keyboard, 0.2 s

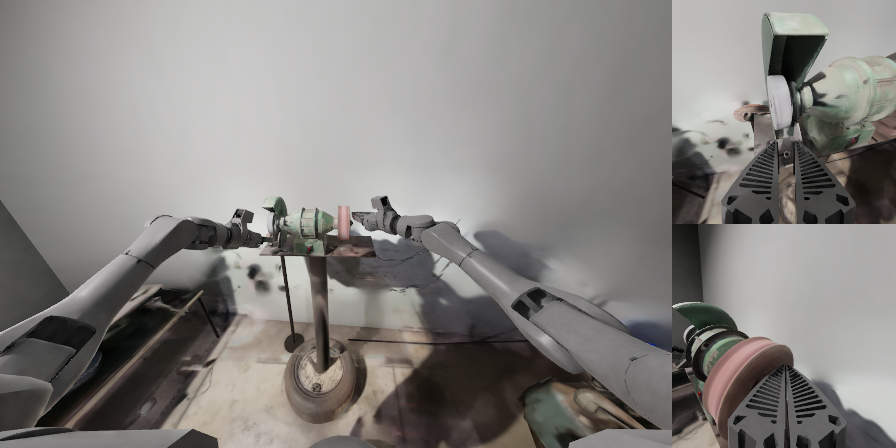R 79 317 806, -54 18 82, 81 -13 57, 0. L -292 403 735, 24 52 82, 96 0 -28, 25. Base. Camera 490, 0 41 91, 100 0 0

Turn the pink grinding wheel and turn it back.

L> s6 i6 l2
